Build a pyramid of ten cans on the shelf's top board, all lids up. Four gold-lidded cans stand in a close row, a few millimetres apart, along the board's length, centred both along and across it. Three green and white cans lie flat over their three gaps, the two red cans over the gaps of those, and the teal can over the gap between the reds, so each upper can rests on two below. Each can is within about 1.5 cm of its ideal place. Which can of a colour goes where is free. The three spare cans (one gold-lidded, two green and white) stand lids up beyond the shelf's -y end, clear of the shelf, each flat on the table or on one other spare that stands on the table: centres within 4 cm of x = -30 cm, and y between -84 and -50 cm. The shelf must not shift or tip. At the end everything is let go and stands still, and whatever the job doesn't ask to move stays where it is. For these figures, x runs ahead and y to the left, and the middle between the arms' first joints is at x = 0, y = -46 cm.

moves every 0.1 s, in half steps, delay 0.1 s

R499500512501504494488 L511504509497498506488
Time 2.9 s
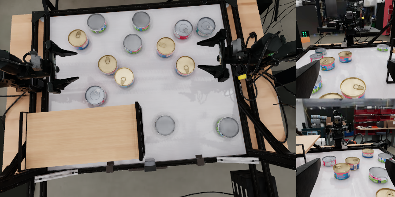C580 R542649309400497503503503600080 L439651301599500511511507401080

R498502526501508486488 L524510518497498512488
R501508552499518472504 L555514535494494520504
R505512575497526464510 L580524547493492530510
R516526592492534453507 L601538555490490539507
R523542599489536447500 L611548558488490547500
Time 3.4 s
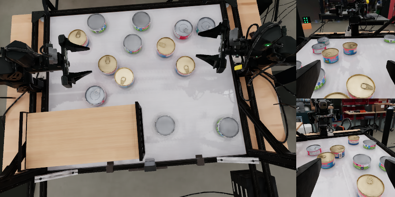C580 R543651321403518517518502598079 L452655308597518515515505401078

R535552598485536444500 L613556559487488549500
R544554592483536446500 L611554558487488549500
R557560584478536450500 L611556556487488549500
R565562580476536452500 L611554556485490549500
R574566573474536455500 L611554558484490547500
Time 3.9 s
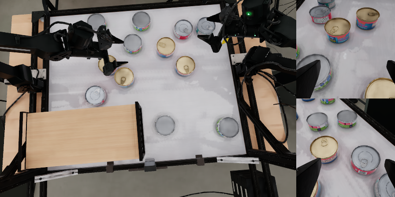C580 R554664345432562538549501587079 L480670322578560519522502402079

R579570563472534457500 L609552558484490549500
R578570551473530465500 L600546551486490545500
R571566541476524474500 L592542547488490541500
R548554526485514485500 L563536532491494527500
R529542517493508491500 L538524522495496516500
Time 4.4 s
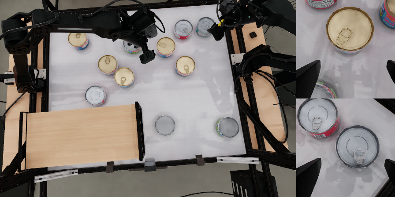C580 R572682358465587534570500572079 L505683334548586515529500404079

R512522505 L517512510497498506500
R506508501 L506504505
hold
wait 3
R498514496 L504512500
R497526492 L510526497
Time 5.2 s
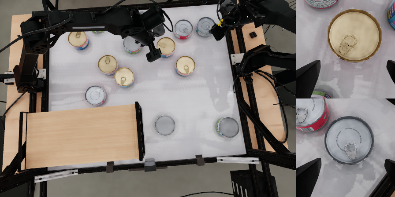C580 R575686359467589533571500570079 L509686336544589514530500405079

R490546501498498498500 L518540500
R485562513 L526550502
R482554518 L528540507
R484538519 L527528509
R487522515 L523512508
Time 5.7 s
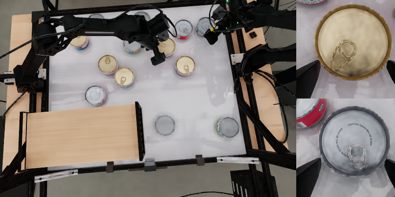C580 R572697361468589532570500571079 L514695337544589514530500405079

R487514513 L517506508
R491504509502502500460 L510502505502500500460
R496500504502500500460 L504502502502500500460
R500500502500500500460 L502500500502500500460
R500500502500500500460 L500500502500500500460
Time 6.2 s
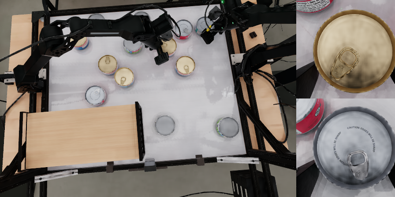C580 R570700363468589532571500571079 L517696338544589514530501405079

R498500500500500500460 L500500500500500500460
hold
hold
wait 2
R502488500 L494486497
R500474498 L491472493
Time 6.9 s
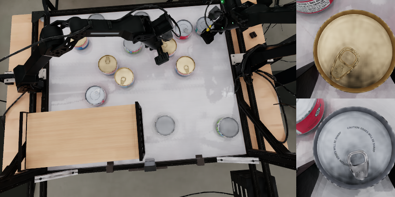C580 R569700363468589532571500571079 L517696338544589515530501405079

R500452482500496500490 L474440474500504500490
R499436468498492500490 L462414454500508498490
R479428442500482500490 L448404429500512498490
R463426420500472500490 L442400414500514500490
R444442405500464500490 L439400402500516500490
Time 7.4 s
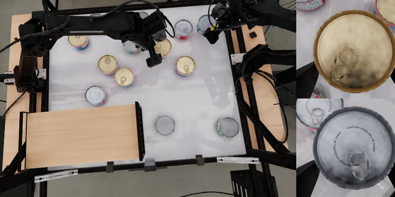C580 R567686354466589529564500577079 L508680327544589512525501403079

R439458402500462500490 L439404398500518498490
R431476399500462500490 L440410392500520498490
R427484403500462502490 L440414388500520498490
R423496403500460500490 L440420384500520500490
R418504404500460500490 L441424380500522500490
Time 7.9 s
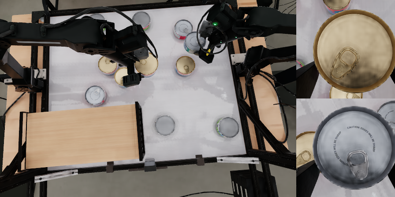C580 R550678330458589515535500594079 L493657300545589504508501400079

R418514406500460500490 L441430376500524498490
R418520408500460502490 L443436374500524498490
R420530410500460500490 L446454369498524498490
R420538410500462500490 L446466365498526498490
R427548423500466500490 L456500371500524498490
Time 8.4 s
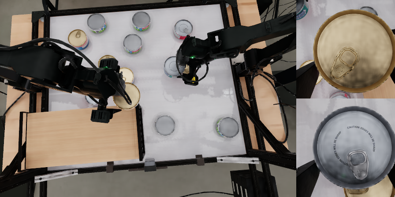C580 R530683307455590500500500600078 L478643268545589495487501401079

R436552434500470502490 L465526378500524498490
R456552458500480502490 L482552414500516500490
R472550471500488500490 L495566443498510500490
R487540487500494500490 L504560474
R495534493 L505544486
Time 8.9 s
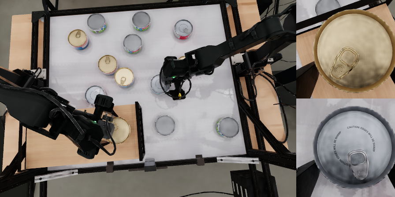C580 R518696294456589491481500598078 L472654245543589488472501404079

R498524498 L502528496
R500518500 L502518498500502498490
R502510502502500500514 L502508498500502498514
R502506500
R504506500
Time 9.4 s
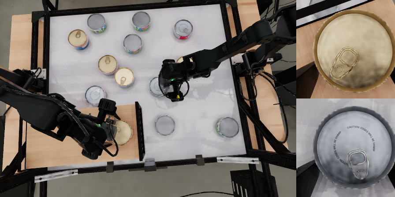C580 R517700294455589491480500598079 L472660244544589487471501404079

R504504500
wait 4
R510492503 L486494505
R522482506 L471488507
R534460519500504498500 L453486536500494500500
R543442530500508500500 L442486561500488502500
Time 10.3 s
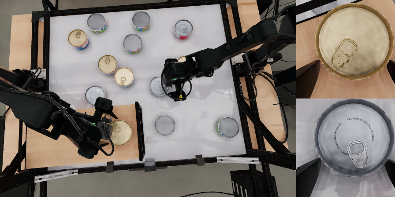C580 R520698295456589491480500598079 L469658246545589488471501404079

R551434561498518500489 L441498599500482502488
R554436589500526500489 L445510621500480502489
R554448611500534500504 L449526636500476500504
R554460615500536500510 L454532634500478500510
R553474619500540500507 L456542633500478502507
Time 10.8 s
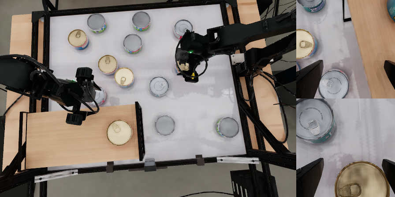C580 R533683315455589501501500600075 L455659274546589496489501401075

R553484619500540500500 L458548631500478502500
R553494619500540500500 L460558627500480500500
R555500622500540500500 L460566625502480500500
R548512609500534500500 L468574608500484500500
R541520598500530500500 L476578592500486500500
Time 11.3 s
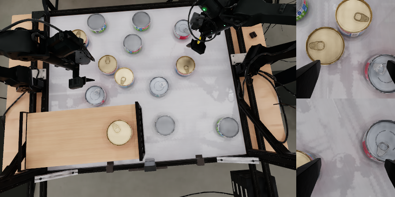C580 R546681345458589516536500593079 L446673306546589504507501400079

R520524562500518500500 L489566555500492500500
R509526537500510500500 L497550528
R499516514 L501524508
R499506506 L498510502
hold
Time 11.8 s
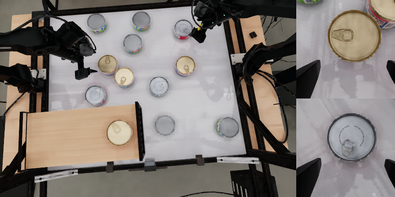C580 R550686357460589522547500588079 L444685317546589507513501401079

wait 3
R498514502 L506512499
R496528504 L510524499
R489548507 L518540500
R481558510 L526552500
R477550512 L528542503
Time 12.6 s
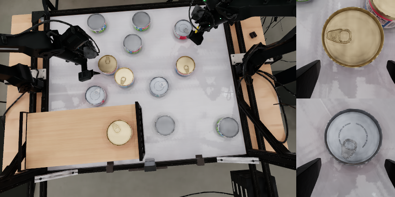C580 R549693358460589521546500589079 L446691316546589506512501401079

R479538512 L526530502
R481520510 L522516502
R483510510 L520506504
R489502507500500500460 L512502501500500502460
R494500503500500500460 L506500501500500502460
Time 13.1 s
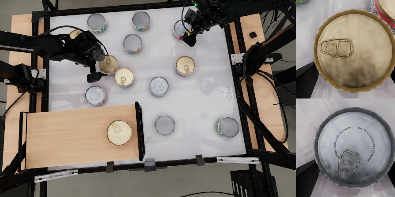C580 R544700360460589521546500589079 L452696317545589506512501401079

R498500502500500500460 L502502500498500500460
R498500502500500500460 L502502500500500500460
R500500502500500500460 L500500500500500500460
hold
hold
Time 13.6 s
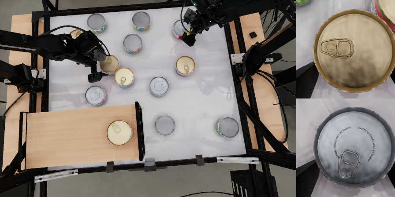C580 R544700360460589521546500589079 L453696317545589506512501401079

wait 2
R498492500 L496488504
R498486500 L491474507
R491478493 L479442512500502500490
R485472489 L466420515
R470472473500496502490 L460400494500510498490
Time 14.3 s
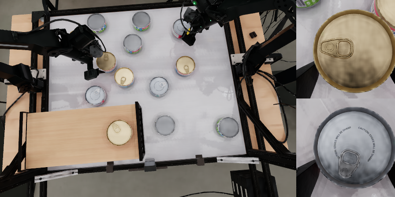C580 R543697359461590521546500589079 L449689318544590506512500401079

R461478462 L462390472500516498490
R451484447500494500490 L478392434500522498490
R447486439500494500490 L488402409500524498490
R446492433500492500490 L500422386500524498490
R448498431500490500490 L505436378500524500490
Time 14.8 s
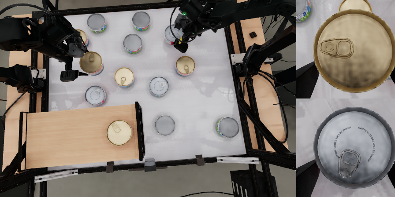C580 R532693348459590519542500591079 L443665304545589498495500400079

R450500433502492500490 L512452371500524500490
R450500433502492502490 L514458369500524498490
R455506442500492502490 L517468363500524496490
R462508450500494500490 L515476363500522498490
R471512465 L516486367500522500490
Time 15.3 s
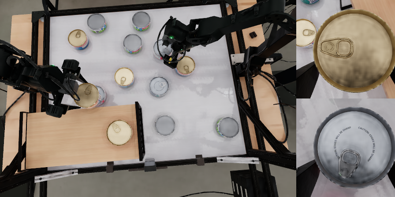C580 R520694331458589516534500594079 L445654271544589489474501403079

R474514472500498502490 L518492371498522498490
R482516482 L517504397498516498490
R487518489 L517512421500514498490
R492516495 L518520455500508498490
R496514498 L514522473
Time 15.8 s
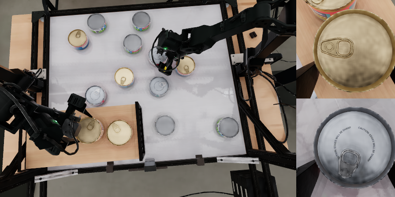C580 R515698326458589515533500594079 L449656245541589483460501408079

R498512500 L509518489
R498510500 L505516490
R500506500500498498514 L504506496498500500514
R502504498 L504502500
R502504498
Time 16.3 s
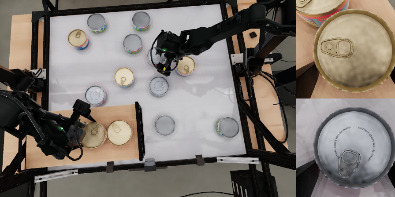C580 R514700326457589515533500594079 L450660243542589482459501409079

hold
hold
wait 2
R512492497 L490490503
R523484492 L477480508
R533464473500492500500 L474460522500498500500
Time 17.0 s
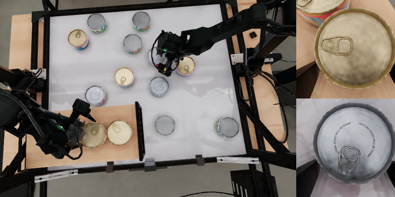C580 R516700326458589515533500594079 L449659243541589482459500409079

R538448455500486500500 L479444534500494500500
R533446423500472500489 L503454573500484500489
R527452398500458500489 L523474602500480500489
R519464379500450502504 L537506624502478500504
R515474377500448502510 L538528630502478500509
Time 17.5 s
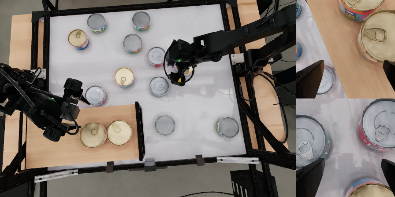C580 R524688308456589505510500599071 L450650260543589487469501405071

R509482374500448502507 L538554630500478500506
R509488374500448500500 L539562624500480498500
R508492372500446500500 L534580612500484500500
R508494372500448500500 L533592605500486500500
R506498386500454502500 L524602587500488500500
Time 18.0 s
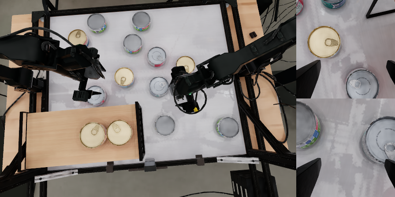C580 R526685277458589485465500594079 L459665291545589495486501401078

R505500396500460502500 L520604570500492500500
R501502428500474500500 L512580541
R498504454500486500500 L506554523
R496500480 L503524506
R501500492 L502508500
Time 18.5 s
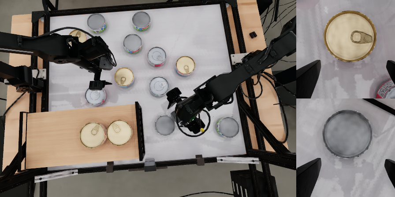C580 R527686258463589474443500582079 L462685303545589496491500400078

hold
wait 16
R496516496 L504514500
R493528491 L508524501
R487548487 L516542499
R484560482500498500500 L524550500500498500500
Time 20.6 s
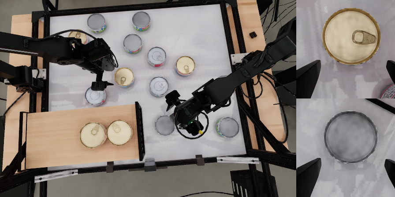C580 R526689256463589474443500582079 L464688303545589496490500400078

R482552482 L526542498
R481538484 L526528498
R481520486 L524514500
R483510488 L520506502
R491504493500500500460 L510502501500500500460
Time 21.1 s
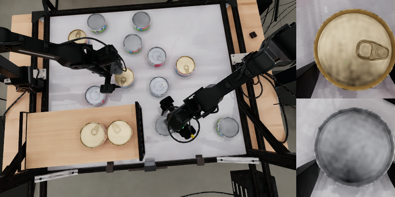C580 R522699252463589474442500582079 L470696303545589496491500400078

R496502498500500500460 L504502498500500500460
R500502498502500500460 L500502500500500500460
R500502500502500500460 L500502498500500500460
R500502500500500500460 L500500500500500500460
hold
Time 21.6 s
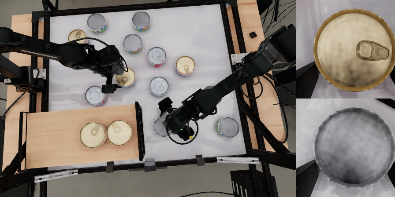C580 R520699251462589474442499582079 L471696303545589496491500400078

hold
hold
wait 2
R502496500 L498486500
R502490498 L498472500
R501480492 L487440489500502500490
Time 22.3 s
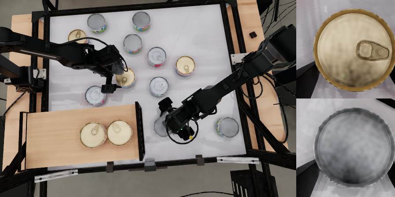C580 R521699252463589474442500582079 L470695303545589496491500400078

R501476486 L478418478502506500490
R505472472 L457400460500510500490
R510474461 L442392449500512498490
R515480451 L431396439500514498490
R519490447 L426400433500516500490
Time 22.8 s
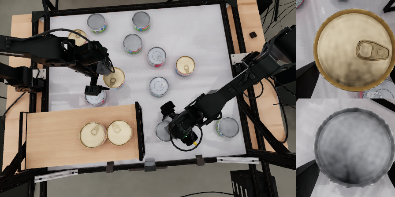C580 R523695246463589475442499581079 L461673294544589493484501401078

R516496453 L424406427500518500490
R516502461 L423410425500520500490
R509504471 L421416420498520498490
R508508477 L419422414498520498490
R504510482 L420434406500522500490
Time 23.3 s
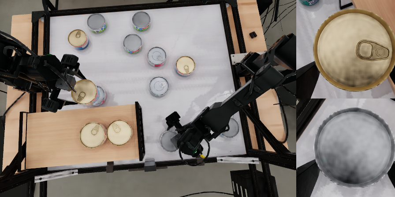C580 R528696236463590475442499581079 L441651275543589486468500405078

R501510486 L423440403500524500490
R501510492 L433466399500524500490
R498508496 L441486398498524498490
R498506498 L470524413498520498490
R498506498 L492550429498516500490
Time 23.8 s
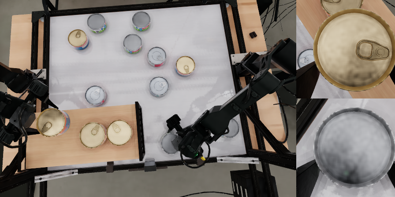C580 R528699234463589474442499581079 L424642251539589478449501414078

L512564455500510500490
L521564472500506500490
L521552488
L517538493
L510524497
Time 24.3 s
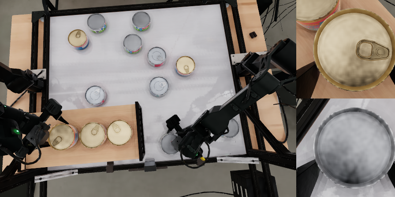C580 R528699234462589474442499581079 L427657242537589475444501417078

L508518497
R500502500500502500514 L504506498500502498514
L502502498
hold
hold
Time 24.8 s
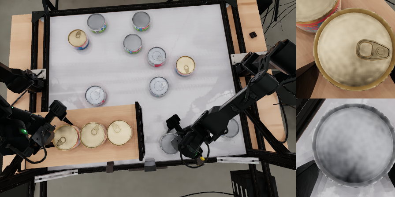C580 R528701234462589475443499582080 L429660241538589475443501418079

R498496498
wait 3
R507496507 L489494509
R515492513 L478486516
R523490534500502498500 L466486543500490500500
R528488547500506498500 L460486569500482502500
R527484575500512500489 L467502601500468502489
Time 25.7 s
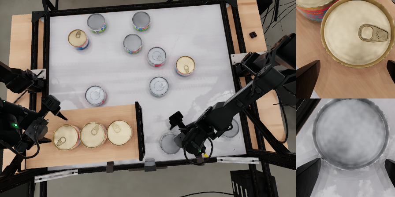C580 R531698239462589475443499582080 L424657247539589476446501416079

R528484593500516500489 L477516622500458500489
R528484609500518500504 L486528633500452500504
R528482611500520500509 L490530632500450500509
R528482611500520498507 L492534630500450500506
R530482611500520498500 L490538628500450502500
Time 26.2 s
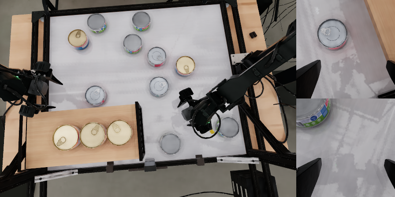C580 R538693263458589481457499590078 L420662279545589493483501402078

R530482609500520500500 L486540627500450502500
R532484609502520500500 L487538625500452500500
R534482608502520500500 L485540623500450500500
R534482610500520498500 L483540623500450500500
R536486610500518498500 L479544621500448500500
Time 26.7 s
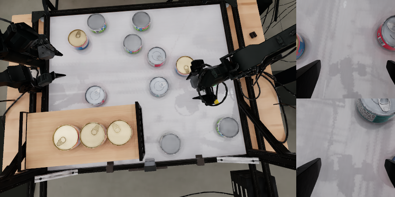C580 R545687291455589489474499597079 L417671310545588513527501404078

R536488608500518498500 L477546622500448500500
R530490593500516500500 L476544606500452498500
R525496579500512500500 L475544594500456498500
R513504553500508500500 L482534565500470500500
R505510533 L488526539500482500500
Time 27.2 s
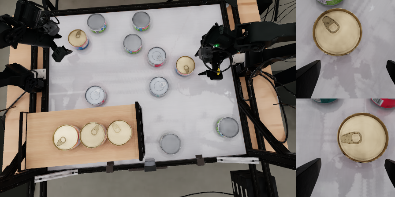C580 R552684314455589495487499599079 L412682337535589529563500423078

R501508512 L495514516500494500500
R500502504 L497504506
hold
hold
hold
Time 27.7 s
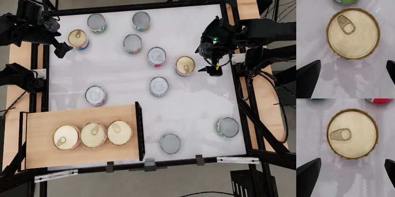C580 R553685317455589495488499599079 L410685341533589531568501426078

hold
R494512499 L506512503
R490524499 L510524505
R480542498 L517540512
R472552497 L520550518
R472542497 L520542520
R472528497 L520528518
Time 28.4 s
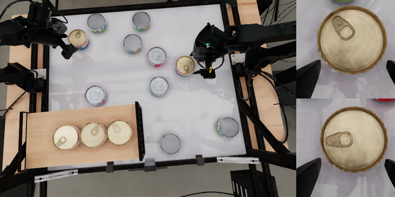C580 R548693316455589495488500599079 L414693343534589531567500426078

R478516498 L517516514
R482508498 L513510513
R490504499500500500460 L507504509500500500460
R496502500500500500460 L504500504500500500460
R498500500500500500460 L500500500500500500460
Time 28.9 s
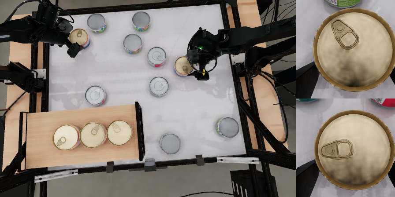C580 R544697316455589495488500599079 L417696346533589531567501426078

R500500500500500500460 L500502498500500500460
R500500500502500500460 L500500500500500500460
hold
hold
hold
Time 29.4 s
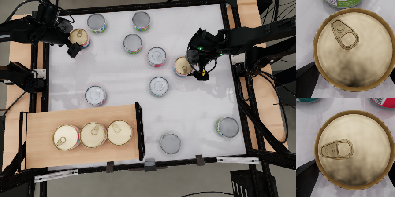C580 R544697316455589495488499599079 L417696346533589531567501426078

hold
R500492500 L503486494
R500482500 L505472490
R501472486500498500490 L512458461500510500490
R501466470500494502490 L518450435502520500490
R503472444500488502490 L517440405500530500490
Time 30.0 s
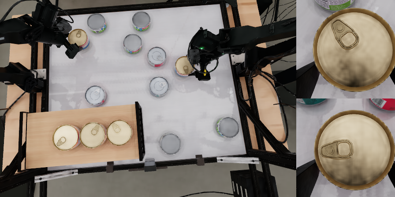C580 R544693314455589495487499599079 L419691341534589529563501423078

R507482422500482500490 L514430389500536498490
R509488402500476500490 L507426378500538498490
R510492394500474502490 L499428377502538500490
R510492388500474502490 L491428377502538500490
R510494388500474500490 L487430376500538498490
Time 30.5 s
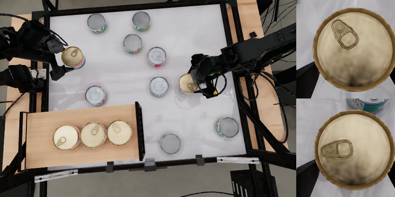C580 R547690292457589486468499595079 L420674312542589516536501407078

R508494388500472500490 L481432376500538498490
R508496386498472502490 L477434375500538498490
R510496386498472502490 L473438375500538498490
R510496386498474502490 L469442373498538498490
R510498390500474500490 L464452370498538498490
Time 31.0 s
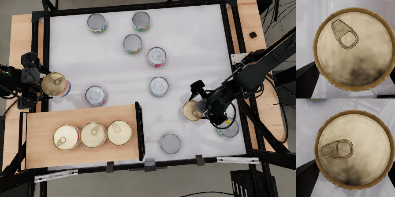C580 R550690264462589476446500584079 L414657280546589501502500400078

R510500390500474500490 L462456370498538498490
R509506406500478502490 L464476370498536500490
R505510422498484502490 L467492373500534500490
R503516444498490500490 L481514398500524500490
R502518460500494500490 L493528423498516498490
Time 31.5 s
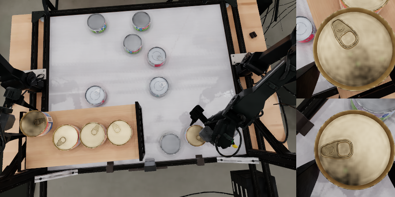C580 R552692242467589470432499573079 L405652249544589488471501404078

R500518474 L502534452498508498490
R499518484 L505532468
R499514490 L509524485
R501512494 L507516491
R500506498500498500514 L504508496500500500514
